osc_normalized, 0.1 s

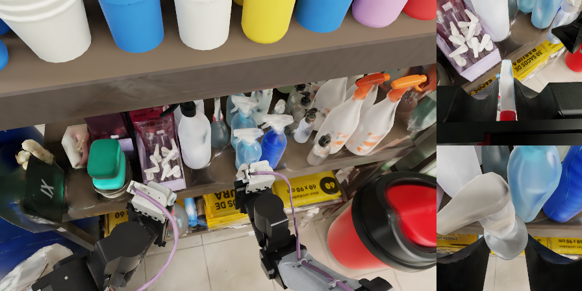R 324 -96 87, 91 28 -30, 29 -96 1, 42. L 218 85 178, 88 -30 -37, -34 -94 -3, 19. Camera 20 -30 816, 49 1 -87, 6 -100 2

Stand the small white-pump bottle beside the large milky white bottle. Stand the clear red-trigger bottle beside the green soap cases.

[-0.018, 0.071, -0.005, -0.001, 0.003, 0.010, 1.00, -0.029, 0.086, 0.008, -0.006, -0.008, 0.050, 1.00]
